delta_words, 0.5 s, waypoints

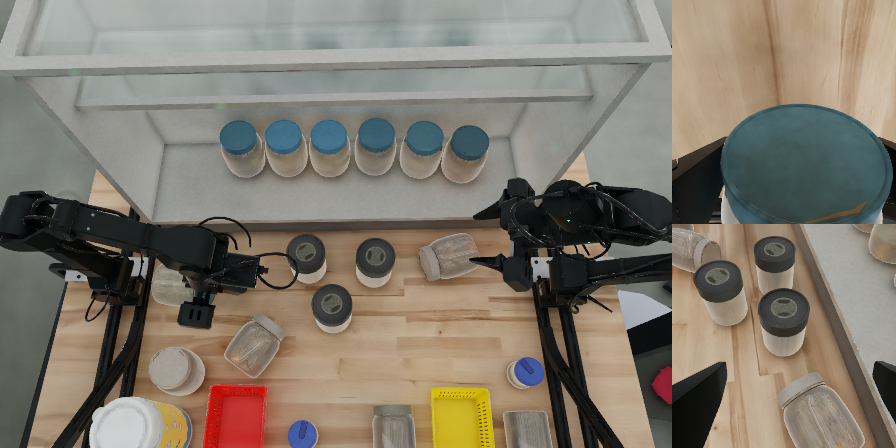R 231 795 330, -77 62 15, 19 0 98, 79. L -289 956 294, -18 98 7, -11 5 -99, 74. Camera 1051, -2 91 41, 100 2 0

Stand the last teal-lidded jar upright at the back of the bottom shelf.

R open 1 L right 8 up 74 away 94 tipaway 22 ccw 20 tipright 18 close 41
